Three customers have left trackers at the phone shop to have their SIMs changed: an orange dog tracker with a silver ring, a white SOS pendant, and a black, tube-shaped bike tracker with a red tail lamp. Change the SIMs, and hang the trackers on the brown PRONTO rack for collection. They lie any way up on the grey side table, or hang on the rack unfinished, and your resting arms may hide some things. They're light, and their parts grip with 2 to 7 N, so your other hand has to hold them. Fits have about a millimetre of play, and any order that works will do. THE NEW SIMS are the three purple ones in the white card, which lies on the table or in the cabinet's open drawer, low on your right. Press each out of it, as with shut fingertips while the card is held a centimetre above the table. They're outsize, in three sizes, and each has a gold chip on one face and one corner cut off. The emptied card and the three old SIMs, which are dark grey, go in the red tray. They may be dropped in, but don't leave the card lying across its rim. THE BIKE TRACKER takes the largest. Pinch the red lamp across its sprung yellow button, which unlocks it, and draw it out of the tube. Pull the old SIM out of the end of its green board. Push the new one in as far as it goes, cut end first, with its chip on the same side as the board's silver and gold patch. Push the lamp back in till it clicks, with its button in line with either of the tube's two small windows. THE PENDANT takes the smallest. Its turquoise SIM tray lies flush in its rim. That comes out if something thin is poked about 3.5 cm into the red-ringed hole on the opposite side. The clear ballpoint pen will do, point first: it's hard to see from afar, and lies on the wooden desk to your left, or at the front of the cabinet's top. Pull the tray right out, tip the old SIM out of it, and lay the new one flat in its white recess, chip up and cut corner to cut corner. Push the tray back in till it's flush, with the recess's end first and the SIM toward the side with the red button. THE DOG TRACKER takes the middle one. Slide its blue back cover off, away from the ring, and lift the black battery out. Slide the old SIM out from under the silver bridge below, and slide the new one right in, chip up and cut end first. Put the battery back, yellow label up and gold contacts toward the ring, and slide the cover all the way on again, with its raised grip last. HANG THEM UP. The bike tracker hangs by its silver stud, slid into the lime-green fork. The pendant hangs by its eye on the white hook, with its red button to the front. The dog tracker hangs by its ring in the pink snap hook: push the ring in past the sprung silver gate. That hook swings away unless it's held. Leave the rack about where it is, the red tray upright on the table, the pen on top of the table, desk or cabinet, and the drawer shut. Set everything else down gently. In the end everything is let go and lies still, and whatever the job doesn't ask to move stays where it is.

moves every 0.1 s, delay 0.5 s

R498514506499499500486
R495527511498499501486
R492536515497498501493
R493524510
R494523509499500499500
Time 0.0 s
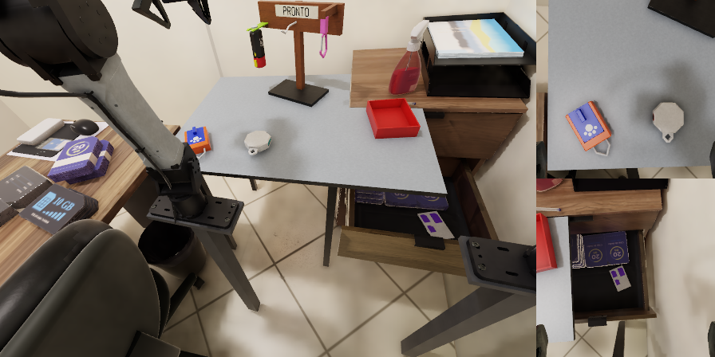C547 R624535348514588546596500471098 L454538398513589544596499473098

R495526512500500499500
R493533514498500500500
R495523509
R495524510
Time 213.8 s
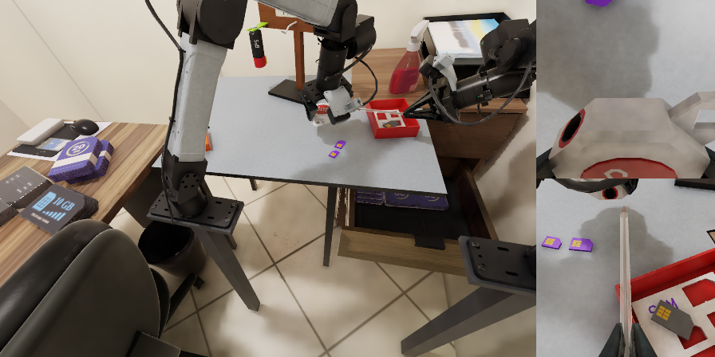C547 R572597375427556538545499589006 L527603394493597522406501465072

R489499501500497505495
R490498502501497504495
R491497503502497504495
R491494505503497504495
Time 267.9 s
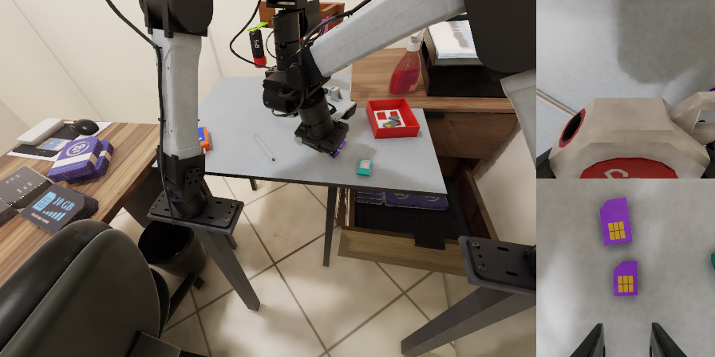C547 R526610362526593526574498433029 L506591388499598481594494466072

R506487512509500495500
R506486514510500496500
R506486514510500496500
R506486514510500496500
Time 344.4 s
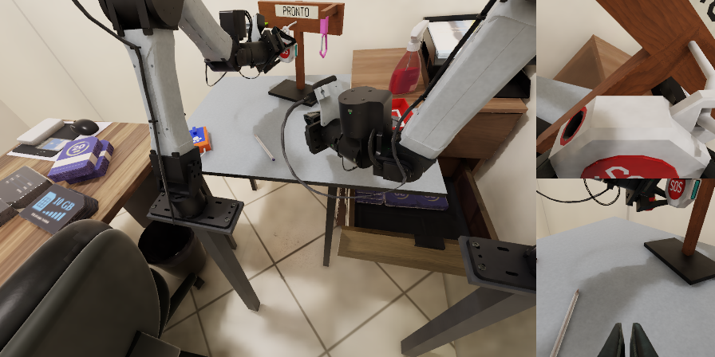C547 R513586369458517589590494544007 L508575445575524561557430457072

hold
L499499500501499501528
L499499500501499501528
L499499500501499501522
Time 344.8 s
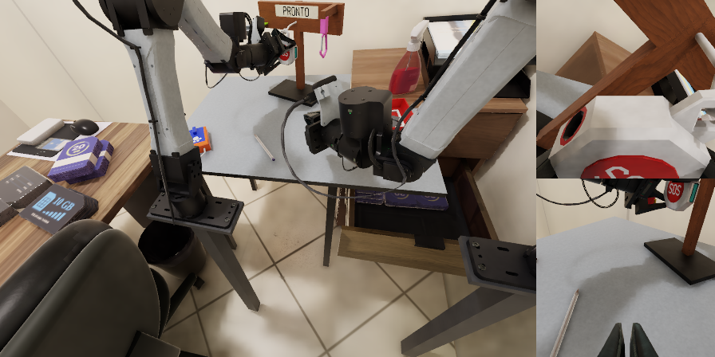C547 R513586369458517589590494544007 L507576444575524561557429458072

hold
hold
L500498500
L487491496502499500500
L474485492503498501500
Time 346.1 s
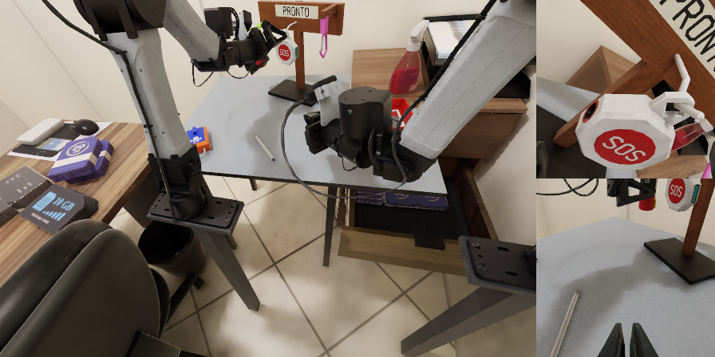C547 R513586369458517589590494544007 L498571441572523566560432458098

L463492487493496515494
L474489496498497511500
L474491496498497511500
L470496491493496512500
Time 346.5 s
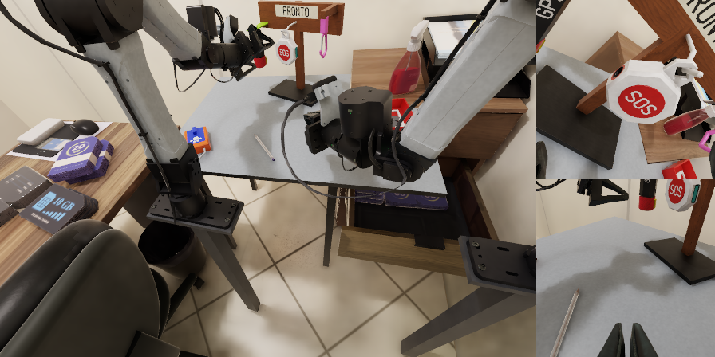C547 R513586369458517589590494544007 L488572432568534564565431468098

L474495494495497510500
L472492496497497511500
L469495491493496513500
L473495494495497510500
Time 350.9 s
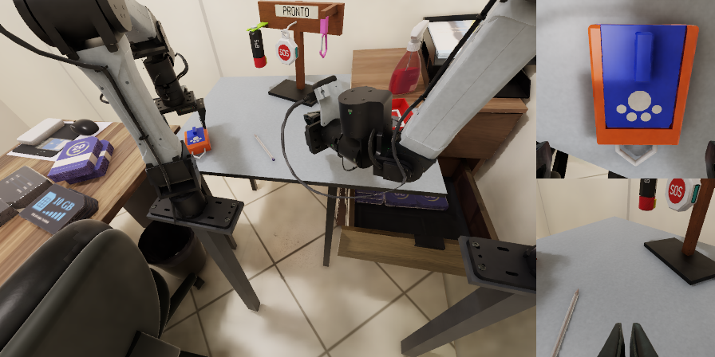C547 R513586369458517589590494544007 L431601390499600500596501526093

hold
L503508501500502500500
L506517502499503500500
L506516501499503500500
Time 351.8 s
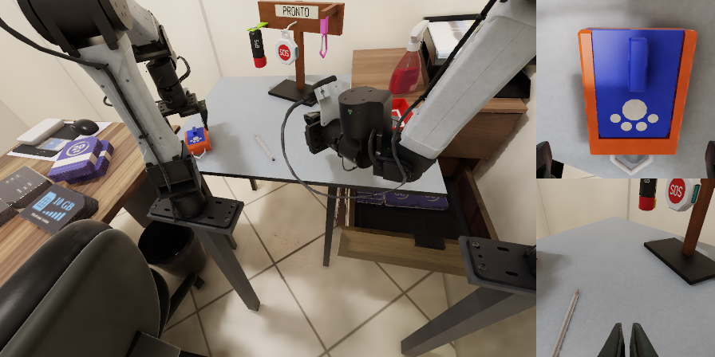C547 R513586369458517589590494544007 L432604391500600500597500526093

L502512498
L502511498
L502511498
L502511498
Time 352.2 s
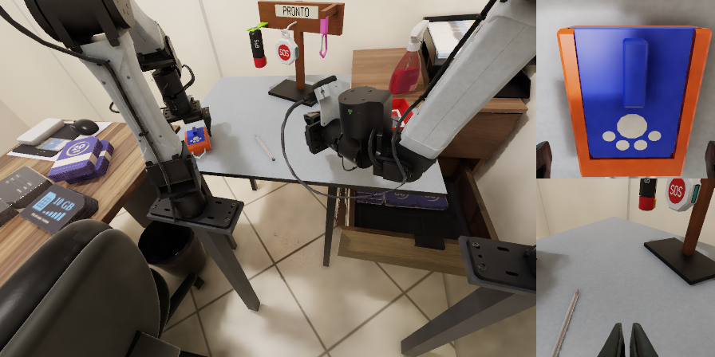C547 R513586369458517589590494544007 L433609391500600499597500525093

L502510498
L502506498
L502504499
L502502499
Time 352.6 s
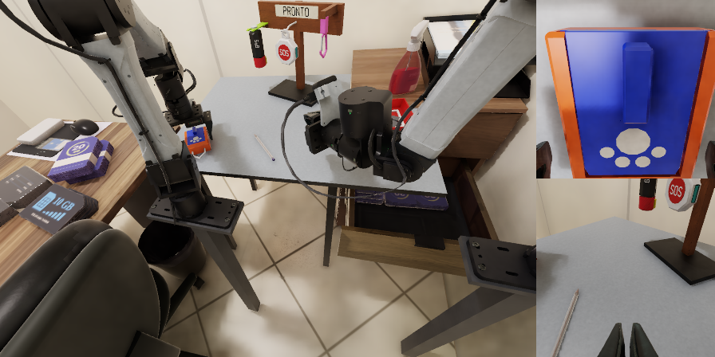C547 R513586369458517589590494544007 L433612391500600499597500525093

L502502498
L502502498
L502502499
hold
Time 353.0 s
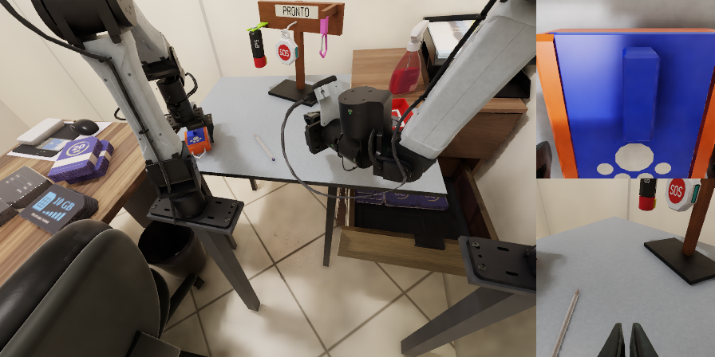C547 R513586369458517589590494544007 L433614391500600499597500525093

hold
hold
hold
hold
hold
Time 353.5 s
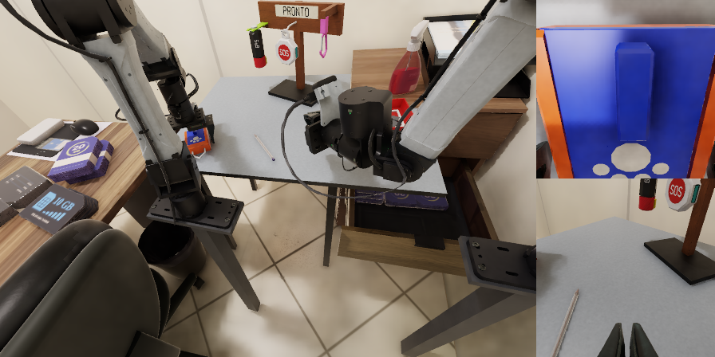C547 R513586369458517589590494544007 L433614391500600499597500525093

L500500500500501500491
L500500500500500500491
L500500500500500500482
L500500500500500500482
L500500500500500500482
L500500500500500500482
L500500500500500500491
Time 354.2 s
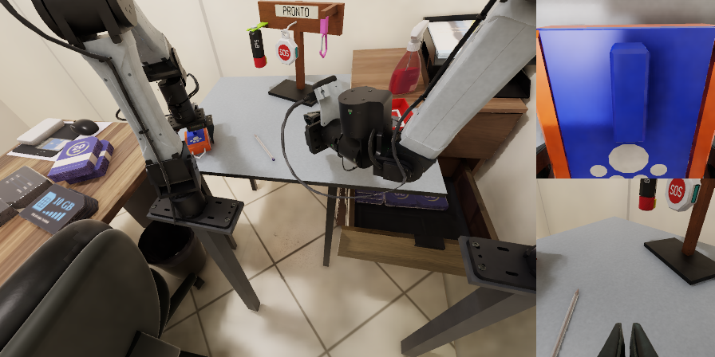C547 R513586369458517589590494544007 L433615391500600499597500524086

L500500500500500500491
L500500500500500500491
hold
hold
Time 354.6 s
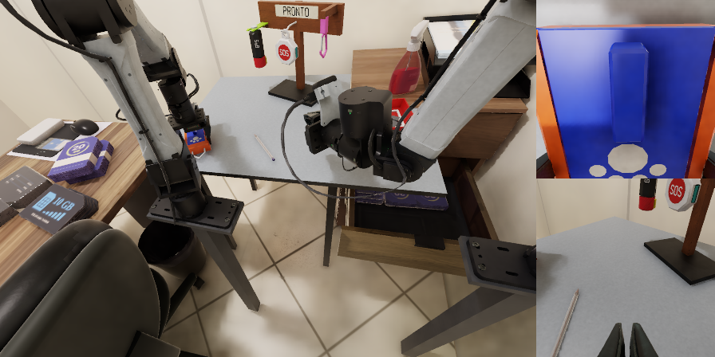C547 R513586369458517589590494544007 L433615391500600499597500524070

hold
R499500487497502498540 L499485503502500500490
R499501474494504497540 L499471506503500501490
R498496464493506498540 L498457512506500501490
R502484473497508503522 L496457521510500502490
R500480475496511505510 L502455519511499502490
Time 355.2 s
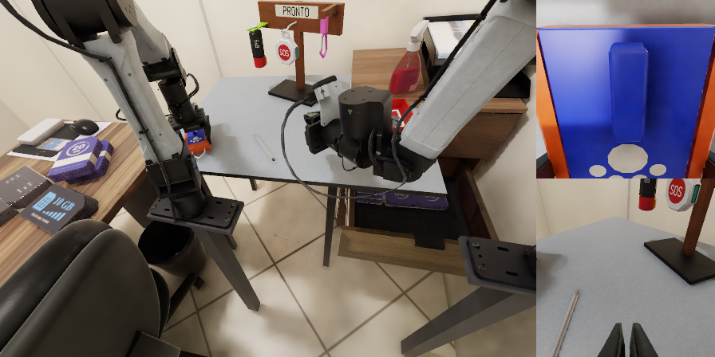C547 R513586369458517589590494544007 L433615391500600499597500524070

R498484471494514504500 L510455508507498501490
R495479478496512507500 L510462506506497501490
R494480499502511513500 L517476505508495500490
R498494516503510512500 L526489499506495500490
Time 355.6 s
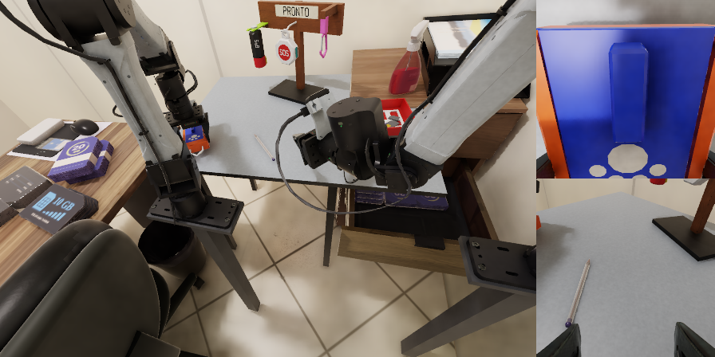C547 R511590360459527587589490545063 L434609389501600497597500524070

R500512521502507506500 L535497489504495499490
R501519518501505502500 L528500489502494499490
R503507513501504501500 L528498491504492499490
R501496505 L532496493505492499490
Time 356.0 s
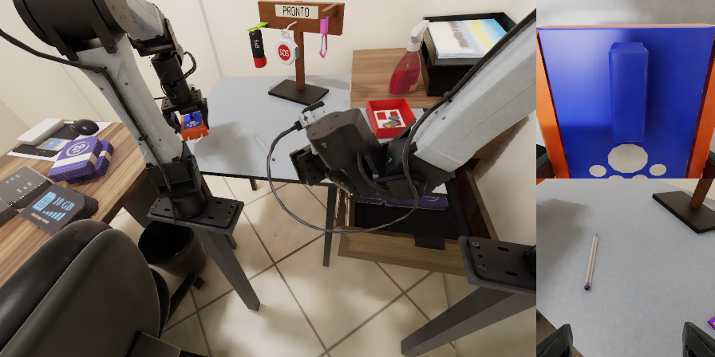C547 R510591350466536587591489540068 L437600390500600500597500523070

R501492502 L539495491505492499490
R502492502 L530495494504492499490
R502492502 L529496494504491499490
R502492502 L532496493505491499490
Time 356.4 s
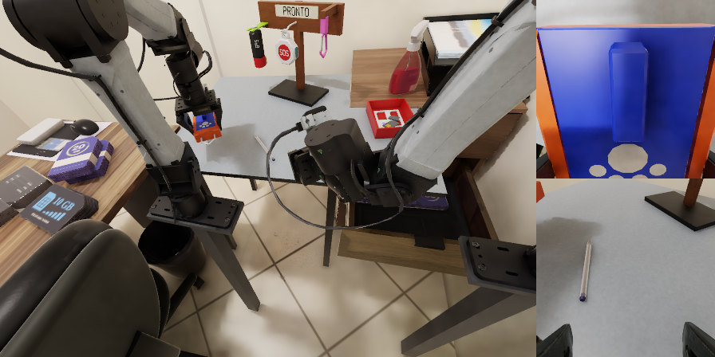C547 R510596353469533589593494535068 L447600386500600501598500522070

R502492502 L537495491505491498490
R502492502 L528495494505490499490
R502492502 L528494498505490499490
R502492502 L532493500506490499490
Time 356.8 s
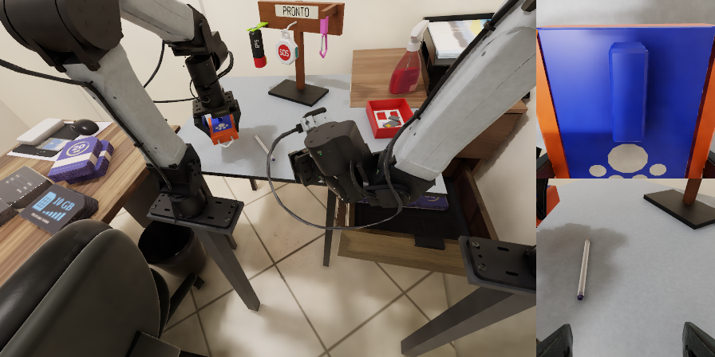C547 R510596353469533589594494535068 L459601383501600503597499523070

R501494502 L539492501506491498490
R501496501 L532492505505491498490
L533491505505491498490
L537491503506491498490
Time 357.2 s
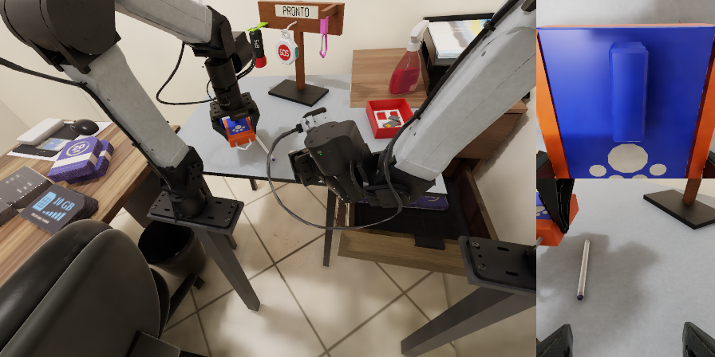C547 R510596353469533589594494535068 L471602379502600505597497524070

L543491500506492498490
L535491502506492498490
L532492503505492498490
L530492503505492498490
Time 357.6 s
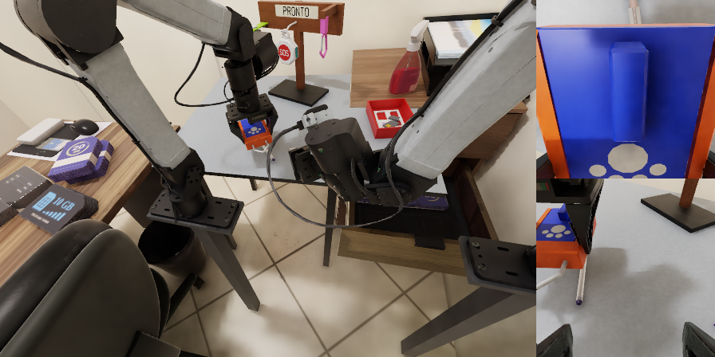C547 R510595354470532590594495534068 L482602376502600506596497526070

L530493502505493498490
L527492503505493498490
L523492505505494498490
L520492506505494498490
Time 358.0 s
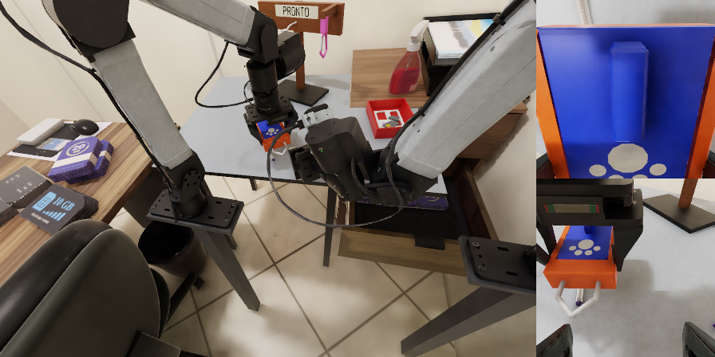C547 R511594354470532590594495533068 L493602373502600508596496528070

L517492506505495498490
L514491507505496498490
L509493507504496499490
L505495507503497500490
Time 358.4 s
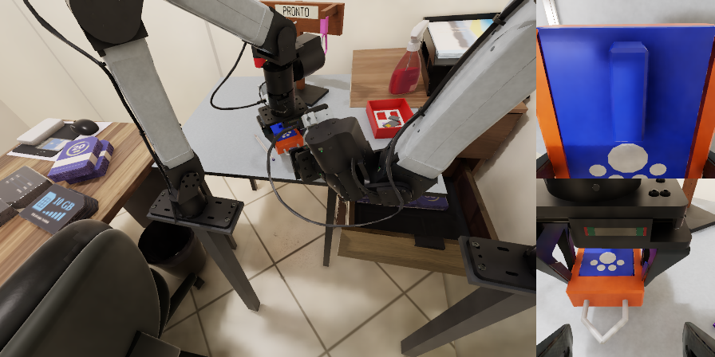C547 R511594354470532590594495533068 L501603370501600509595496530070

L503497506503497500490
L502497505503498501490
L502496505503498500490
L502496506503498500490
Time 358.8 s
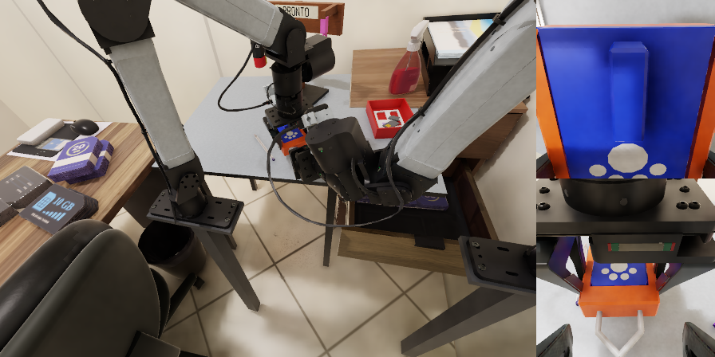C547 R511594354470532590594495533068 L504604369501600510595496532070

L502496506503498500490
L502496506503498500490
L502496506503498500490
L502496506503498500490
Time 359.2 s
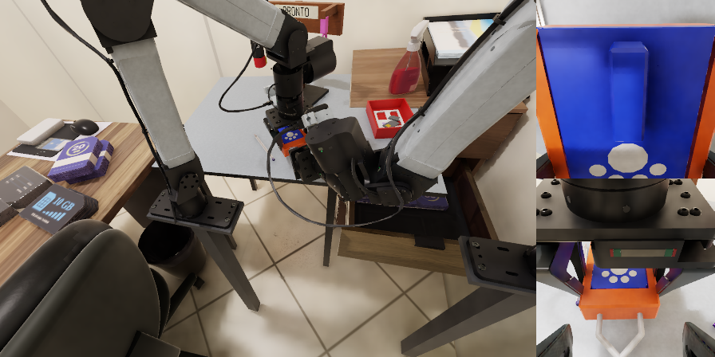C547 R511594354470532590594495533068 L504604369500600510595497532070

L502496505
L503496504
L504496503
L503497502
L501498501
hold
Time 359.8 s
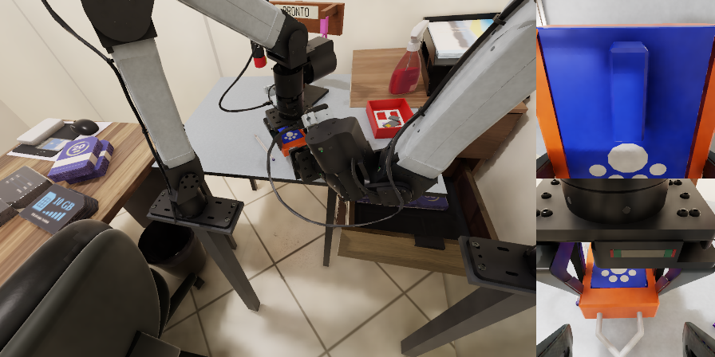C547 R511594354470532590594495533068 L504604369499599511594498533070

hold
R497507507501498500500
R495513511502497500500
R495519512501497499500
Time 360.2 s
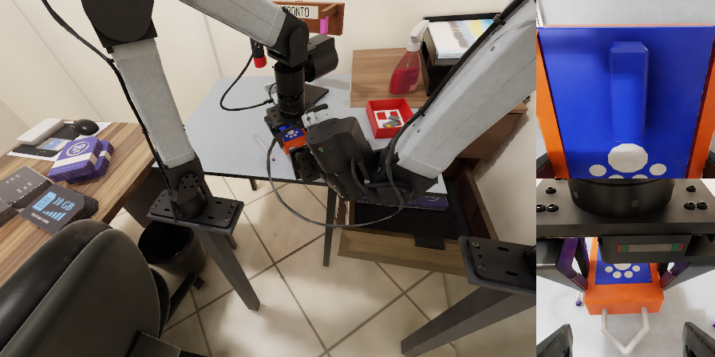C547 R511594354470532590594495533068 L505603370499599512594497534070

R495529508499496494500
R495525506499496495500
R494521506499497496500
R496518504499497496500
R496517503499497496500
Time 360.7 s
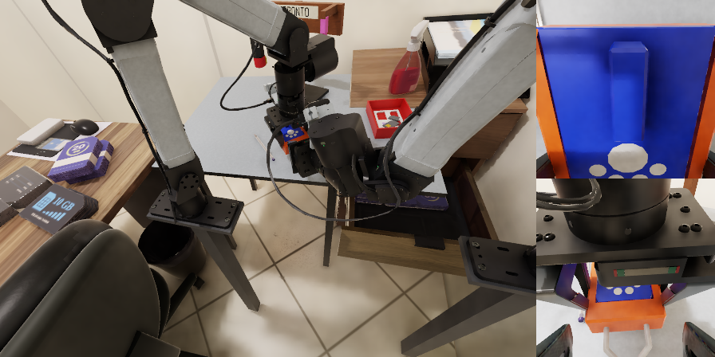C547 R510593357469528591594499533068 L505603370499599512594496534070

R497517503499498496500
R497519504499498496500
R497519505499498497500
R498518503499498496500
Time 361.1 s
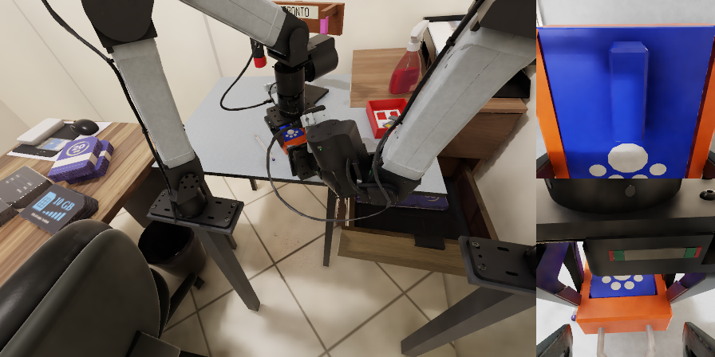C547 R509598359468528590594498534068 L505603370499599512594496534070

R498516501499498496500
R499514499499498497500
R499513499499498497500
R499514499499498496500
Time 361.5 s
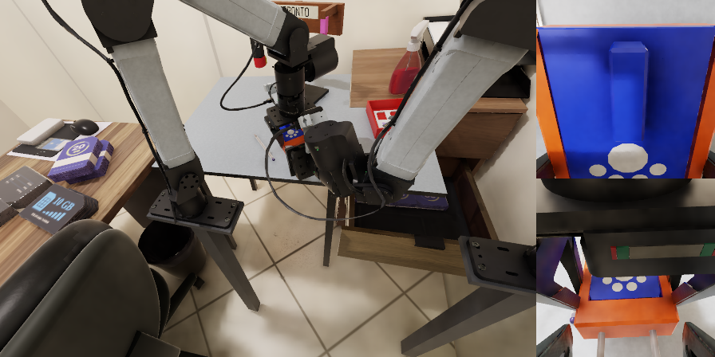C547 R508599361468528590594498534068 L505603370499599512594496534070

R500514499499498496500
R500511499499498497500
R500505499
R500503499
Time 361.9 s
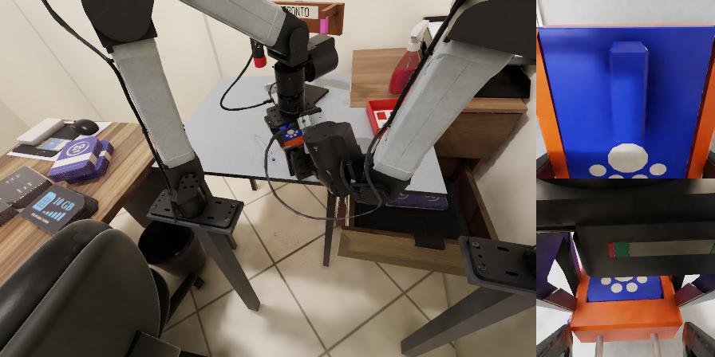C547 R508600362468528590594498534068 L505603370499599512594496534070

R501502499
R501502499
R501502499
hold
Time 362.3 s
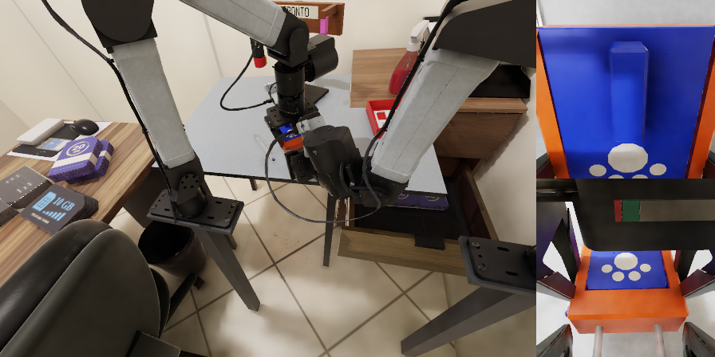C547 R508603362467530590593496536068 L505603370499599512594496534070

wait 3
R501501499500500500460
R501501499500500500460
R501501499500500499460
R500501499500500500461
R500501499500500500461
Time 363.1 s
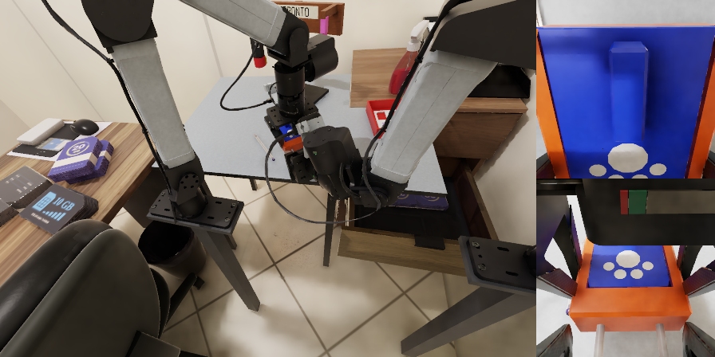C547 R507603362467530589593496536068 L505603370499599512594496534070

R500501499500500500461
hold
hold
hold
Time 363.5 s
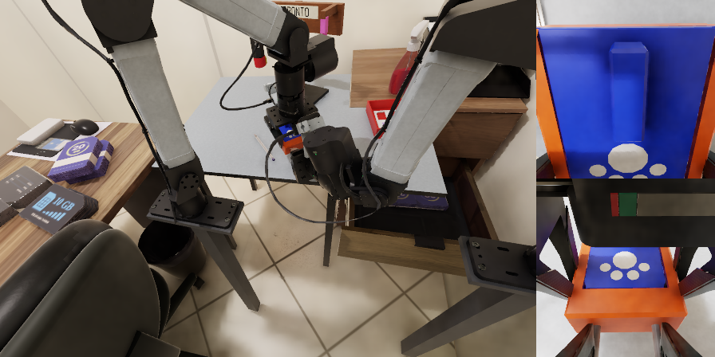C547 R508603362467530590593496536040 L505603370499599512594497533070

hold
L501500500499500499523
L501500500499500499523
L501500499500500500515
R500496501
R499495501
R499495501
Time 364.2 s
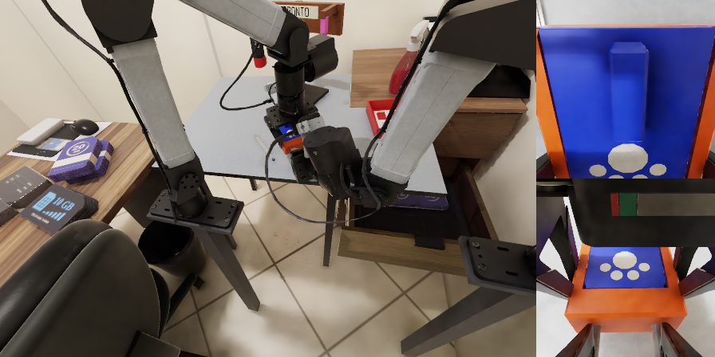C547 R508603362467530590593495536040 L505603370499599512594497533074

R499495501 L498486498
R499495501 L497471495501500500500
R499496501 L498467496
R499496501 L501463495
R499496500 L499464494
R499496500 L501466495503507498500
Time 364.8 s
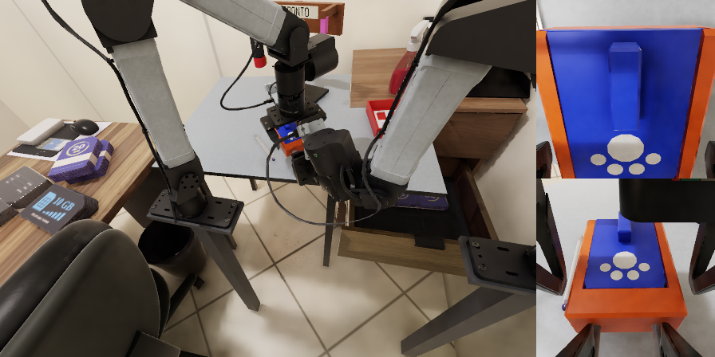C547 R508605362467531589593495536040 L505603370500599512594497533092

R499496501 L503468498506514495500
R500496501 L504472499509520494500
R500496501 L505473501510523494500
R508491490498496496490 L501483497508523497491
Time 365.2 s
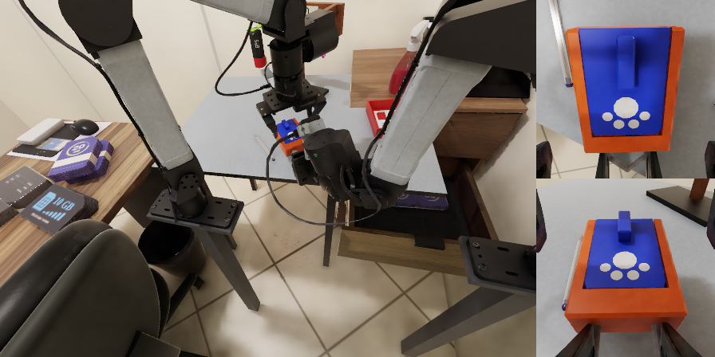C547 R508605362467531589593495536040 L505592369500599512594496533092

R517485479496491492490 L500491495506522498491
R520482474496489491490 L497499492504520500482
R519484475495484491490 L498501491505522499482
R520491476493480488490 L501500490506524498482
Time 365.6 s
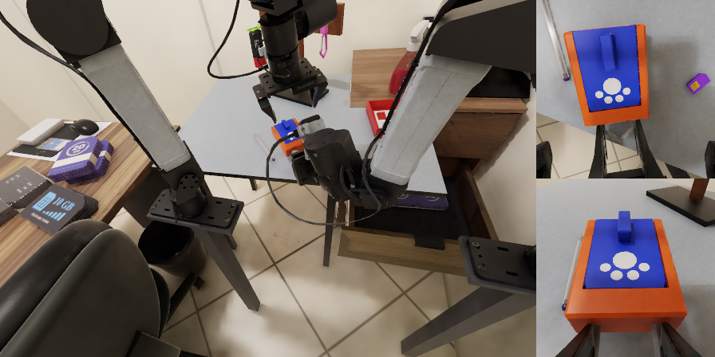C547 R508605362467531589593495536040 L506581368510598518597486521092

R526496476492477488490 L504498490507525497482
R530496479492476491490 L506498489507526498482
R520500484494481494490 L503504489504520500482
R520504483494480495490 L504507488504518501482
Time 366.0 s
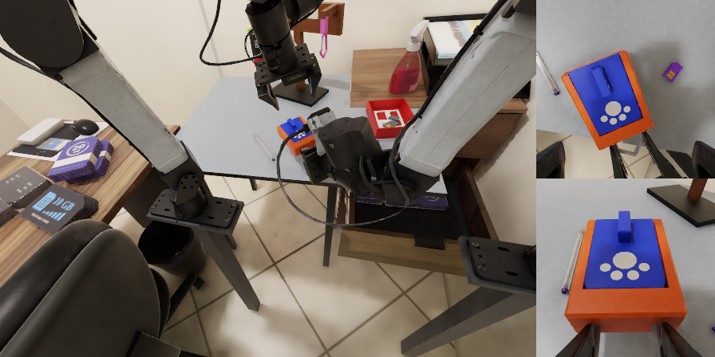C547 R514599356464536586590490542041 L507574368521595523598479501072

R525507481493480496490 L506508488504518500488
R532507481493480496490 L507507488504518499495
R530505481494479499490 L507507487504518499500
R529505481495478500490 L508507486505519499500
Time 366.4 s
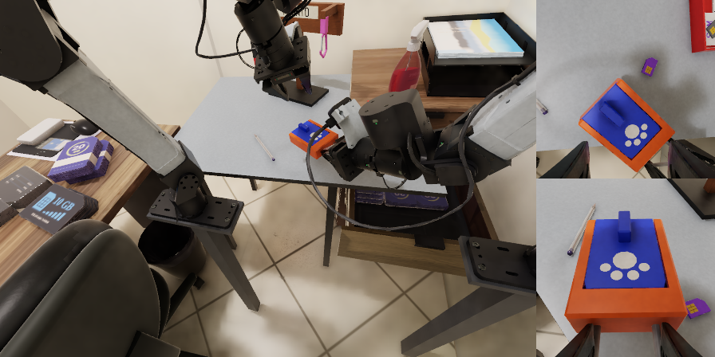C547 R525595350454547575580486558041 L510570367533591527593472477044

R530507479494477500490 L509508485505519499500
R529504482495475502490 L511510484505519499500
R527499485497473505490 L512511483505519499500
R522495487498472507490 L511512483504518500500
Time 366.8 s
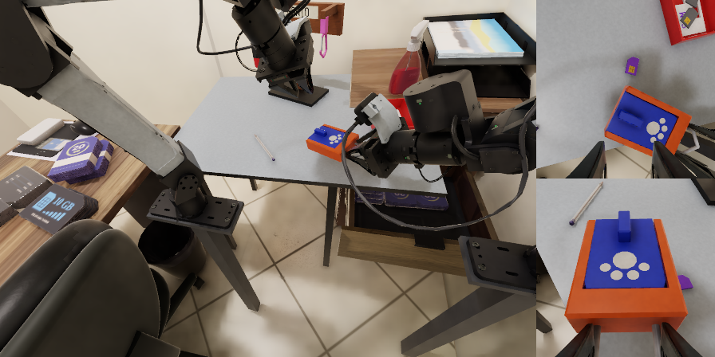C547 R538594347445554564570488570041 L513568366542586527586470459029

R518493490501470511490 L513516481504519500500
R518489498505468515490 L517520480505520500500
R513489499508471515490 L514521481504518502500
R510492507514473516490 L513522481504518502500
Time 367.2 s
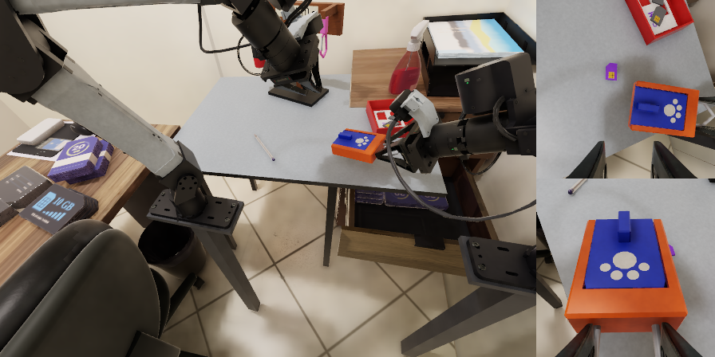C547 R552596345440559555564493577041 L517567363551582526578469445029

R512496516517476517490 L515522481504518501500
R516502520516480517490 L515523480504518501500
R509497516517486513490 L517524479505520501500
R501491513518491510490 L518524478506523500500
